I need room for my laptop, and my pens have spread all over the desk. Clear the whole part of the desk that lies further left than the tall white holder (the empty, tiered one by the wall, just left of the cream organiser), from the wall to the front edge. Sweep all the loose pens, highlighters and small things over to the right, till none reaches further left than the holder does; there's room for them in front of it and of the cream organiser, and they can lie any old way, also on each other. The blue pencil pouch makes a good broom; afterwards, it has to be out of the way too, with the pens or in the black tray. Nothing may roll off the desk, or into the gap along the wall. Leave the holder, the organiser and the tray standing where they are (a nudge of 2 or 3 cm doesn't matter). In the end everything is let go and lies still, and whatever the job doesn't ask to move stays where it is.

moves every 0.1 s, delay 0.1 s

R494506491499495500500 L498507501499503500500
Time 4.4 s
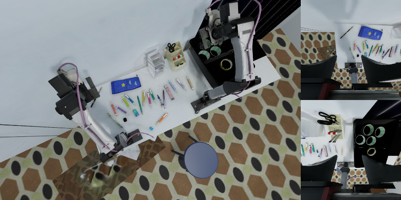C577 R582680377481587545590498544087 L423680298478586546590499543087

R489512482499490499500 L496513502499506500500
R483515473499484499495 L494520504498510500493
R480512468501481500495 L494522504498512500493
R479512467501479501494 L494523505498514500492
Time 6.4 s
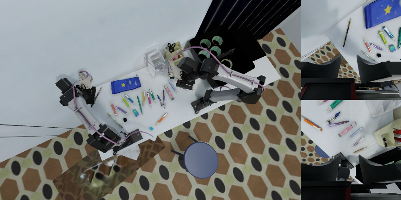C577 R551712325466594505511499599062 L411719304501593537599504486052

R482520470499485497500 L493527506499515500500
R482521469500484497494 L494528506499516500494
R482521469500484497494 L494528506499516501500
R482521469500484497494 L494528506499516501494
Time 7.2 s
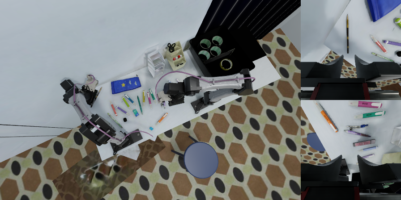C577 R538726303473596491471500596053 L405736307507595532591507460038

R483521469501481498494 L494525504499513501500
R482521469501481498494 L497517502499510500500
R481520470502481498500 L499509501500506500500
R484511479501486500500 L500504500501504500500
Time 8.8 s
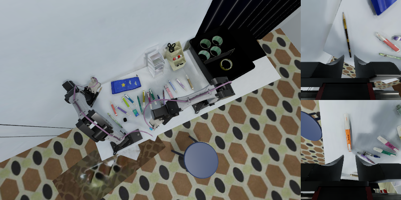C577 R528744282488599488432501574040 L403743308510595530585507448033

R487494489497496504500
R488493491497497504500
R489493491497497503500
R489493491497498503500
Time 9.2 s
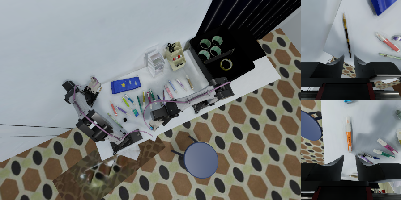C577 R527744281488598488431500572040 L403743308510595530585507448033

R489493491497498503500
R493495493498498502500
R496497495
R498499497
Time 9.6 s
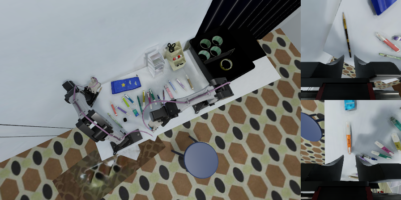C577 R525743279486598486430500571040 L403743308510595530585507448033

hold
hold
hold
R498508497 L500508504501500499500
R496516495 L500516507502500498500
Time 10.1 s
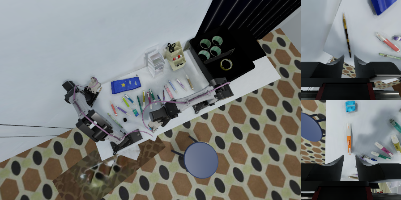C577 R524743279485598485429500571040 L403743308510595530585508448033

R498524494 L502524507501500497500
R501529496 L506528506500499496500
R506529499501501497500 L507524506
R511529502502502495500 L508520505
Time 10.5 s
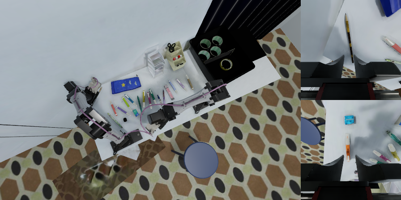C577 R519748275481597483428498569040 L402751311511594532585509448033

R514522505502502495500 L507512503
R513515505502502495500 L508506502
R513510506502503496500 L508506502
R512509505501503496500 L508506502
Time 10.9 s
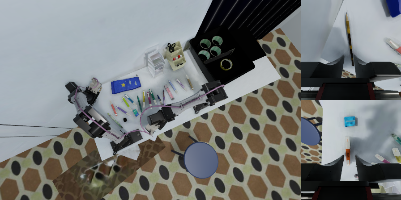C577 R519752275482597483428499569040 L401753312510594533586508449033

R513509505501503496500 L508506502
R513509505502503496500 L508506501
R510507504501502497460 L508506501499501498466
R505503503501501498460 L508506501499501499466
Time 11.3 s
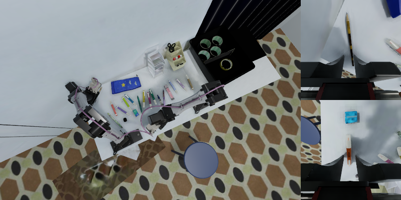C577 R521753275484597484428499570030 L402753312510594533586508449024

R506503502500501498481 L507505500499501499485
R505503502500501498489 L506505499499501499494
R506503502500501498489 L506505499499501499494
R505503502500500498489 L507505499499501499494
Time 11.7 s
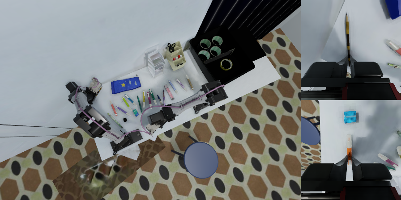C577 R521753275483597484429499570012 L402754312510594533586508449006

R505503502 L507505499
R504503502 L507505499
R505497502 L506499497
R506492503 L505494495
R505482504 L504484492
R504473505 L502475490
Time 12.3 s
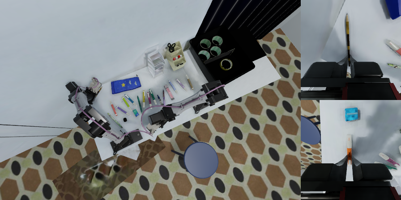C577 R523753276486598485429501571013 L402754312511594533586508449006

R501467507499500504490 L505470489498503496494
R496463508498500507490 L504464494498504495494
R491468507498500508490 L496467504502504499494
R489477504498499507490 L492476509505503503494
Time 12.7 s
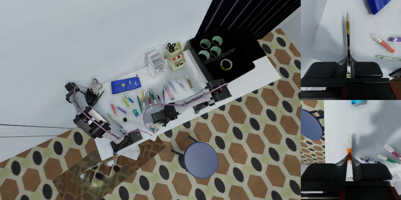C577 R528748278490599486430503571013 L407749306521595525585495447006

R488484502499499507490 L494484506504502503494
R488484501499498506490 L495486504503501503494
R489484501499498506490 L495486504503501503494
R488485501499498506490 L495486504503501502494
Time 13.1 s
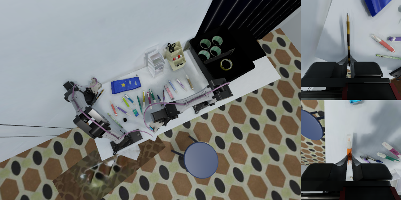C577 R529747279490598486430503571013 L406748307521594525584496446006

R487485501499499506490 L495487504503501502494
R489488500499499505490 L496489503503500502494
R490490499499500504490 L498492501
R494494499 L499494501
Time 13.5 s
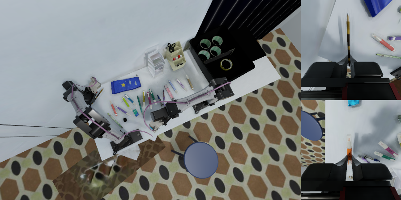C577 R527745279487598485429501570013 L405746308520594527584498445007

R497497500 L499497500
hold
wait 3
R504500506500507500490 L510500497500494500494
R509500512500514500490 L520500495500487500494
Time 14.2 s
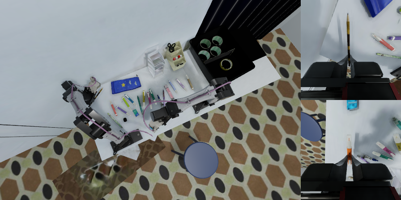C577 R526743279485598484429501571013 L405744308519594528584499446006

R516502517501521500490 L532502489499480499494
R523507521501526498490 L540506487497475498494
R526512522501529497490 L543510484496472496494
R525512523501530496490 L541511483495470496494
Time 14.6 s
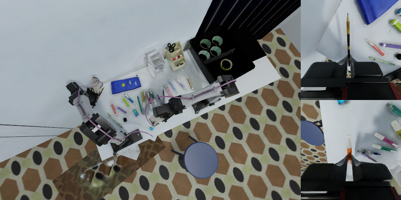C577 R529741284480597486443500582013 L413742307512593535592503460007

R525512523501531496490 L540511481494469496494
R524512523501531497490 L539511482494469497494
R525512522502531497490 L538511482495468497494
R524511522502530497490 L536512482495468497494
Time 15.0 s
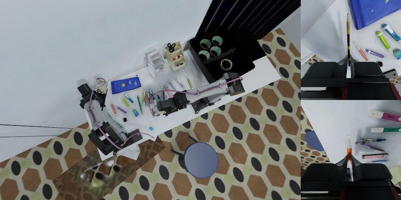C577 R534741291478597491468501595013 L426742304505593537599502484007

R524512522501530497490 L536512481495467498494
R525513523501530496490 L535512482495467498494
R526513522501530496490 L534512482495466499494
R527512522501530496490 L532512482496466499494
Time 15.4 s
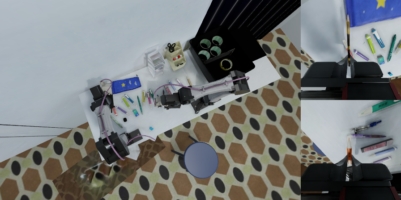C577 R539741298475597497496502600013 L438742300497593536600499509007

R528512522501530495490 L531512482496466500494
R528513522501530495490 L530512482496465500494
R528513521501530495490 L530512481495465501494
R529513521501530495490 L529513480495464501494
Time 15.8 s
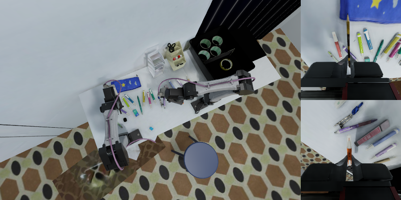C577 R545741305476597504525503597013 L451742297490593534594497534007

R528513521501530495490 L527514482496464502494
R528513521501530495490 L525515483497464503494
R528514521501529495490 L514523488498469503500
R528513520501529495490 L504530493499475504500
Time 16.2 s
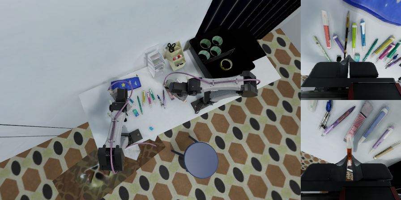C577 R551741313478597510552503585013 L463743293484595528582497558000

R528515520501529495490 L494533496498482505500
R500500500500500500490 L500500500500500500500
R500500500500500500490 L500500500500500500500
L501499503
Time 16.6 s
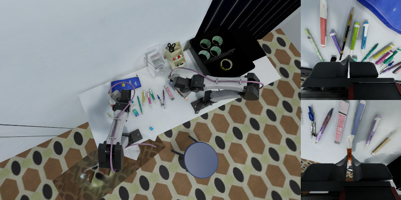C577 R554741318479597514568504573013 L464746294481594527574495568000

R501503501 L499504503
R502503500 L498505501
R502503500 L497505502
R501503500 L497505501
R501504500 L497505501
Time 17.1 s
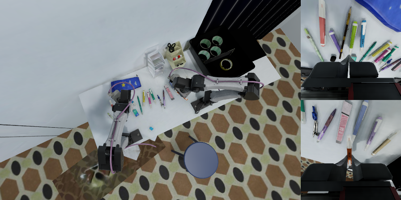C577 R554740318478597514567504574013 L465745294483594529574493567000

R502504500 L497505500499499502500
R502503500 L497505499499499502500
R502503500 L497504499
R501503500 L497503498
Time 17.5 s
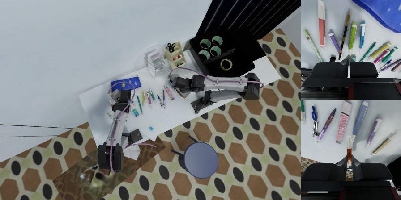C577 R554740318479597514567504574013 L465746295482594529574493567000

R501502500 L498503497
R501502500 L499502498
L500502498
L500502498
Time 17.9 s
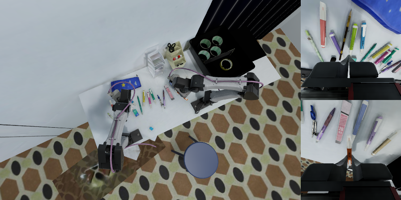C577 R554741318480597514567504574013 L464746295481594529574494567000

R507505504500506498490 L501501502498496500540
R513509508501511497490 L503500507497493500540
R519516511501516496490 L504497515497488500540
R523521513501519495490 L507489525499486499540
R517523512501516497490 L508486530500484499540
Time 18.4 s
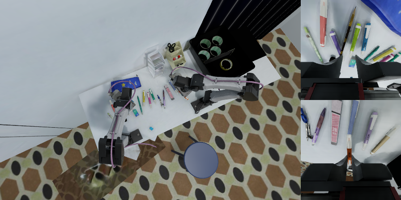C577 R558744320484598515574502567013 L464748296478595521568499573054

R509523510502512498490 L508486530500483499523
R505523506501506498490 L509488529500482499505
R505523504501504498490 L509489530500482499500
R506516502501502498490 L509490530500482498500
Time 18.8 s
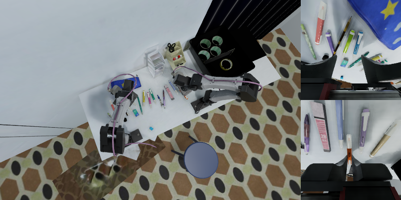C577 R559750323486598517581501558013 L466746303476596514555502583086

R507509501 L509491530501482498500
R505505501 L510492530501482497500
R505505501 L510493529501482497500
R505505501501501498520 L511494529501482497500
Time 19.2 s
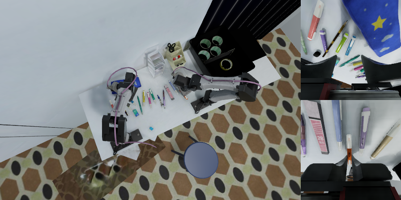C577 R559752323487598517582501558013 L468745312475597507539504592086

R505505501501501498520 L511495529501481496500
R504504501501501499517 L512495530501481495500
R503502501 L513496529501481495500
R502491499 L513497529502481494500
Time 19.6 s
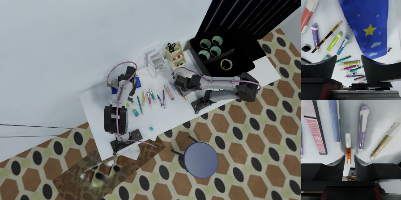C577 R561753324488598518582499558031 L470745320475597501522505598086

R502480497 L512497528502481494500
R496471490 L512497528502481494500
R482463486501499504500 L512497528501481494500
R469470480501498505500 L512498528501481494500
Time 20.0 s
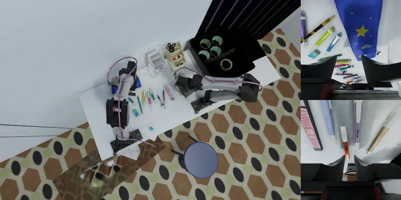C577 R564750321493598517582496557032 L472745328478598497504503600086

R464479475500498505500 L512498529502481494500
R466488471499499503500 L512498528502481494500
R467491470499499502500 L512498528502481494500
R465491469 L511498526501482494500
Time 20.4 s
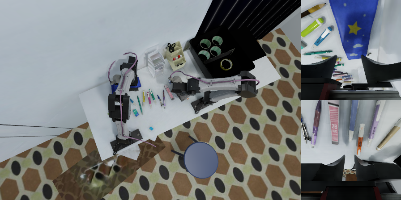C577 R555745313490598516579498561032 L475746336482598495486502599086

R465491469499499502500 L510498524501483494500
R465491468499499502505 L508498516501488495500
R465491468499499502505 L505497509501492496500
R464492467499498503500 L504496505500496497500
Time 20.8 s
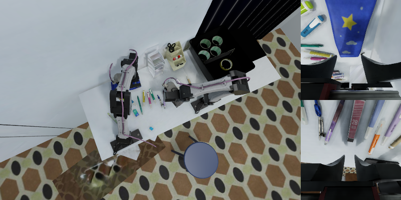C577 R546745304491598515577497564035 L477747342486599494472502596086

R464492467499498503500 L503496504500498497500
R466492466499498502500 L503497504
R466492466498498502500 L503498503
R466493466498497502500 L502498502
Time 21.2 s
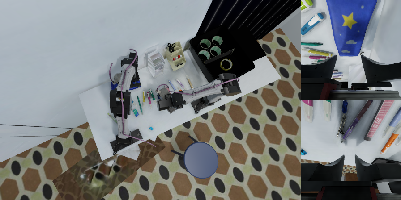C577 R536745294490598514575498566036 L477746343487599494470502595086

R467493465498497501500
R468493464498497500505
R468493463498497500505
R469494462497496501500
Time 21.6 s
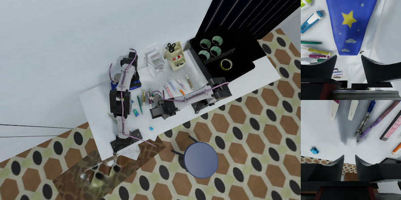C577 R526745284491599514573497568039 L478746343489599494470503595086

R469494462497496501500
R470494462497496500500
R471495461497496500500
R480495470497497500500
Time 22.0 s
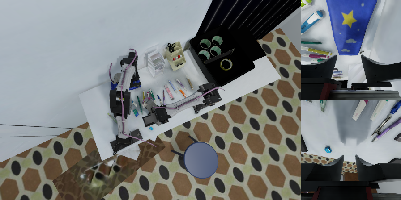C577 R516745275491599514571497570040 L478746343489599494470503595086

R483495472496497500500
R484494473496497500500
R482495472496496500500
R488496475497496500500
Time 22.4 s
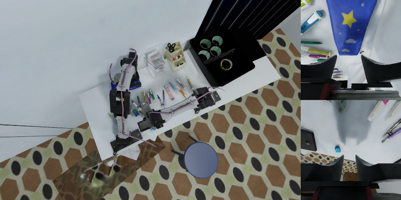C577 R510745269490599513570498572040 L478746343489599494470503595086

R491496478497497500505
R492496480497497499505
R492496480497498499500
R493497481497497500500
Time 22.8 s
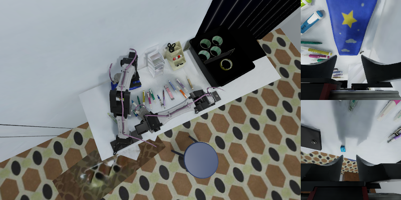C577 R506745265491599512569498573045 L478746343489599494470503595086

R494496481497497500500
R494496481497497500500
R494496481497497500500
R497497483498498499500
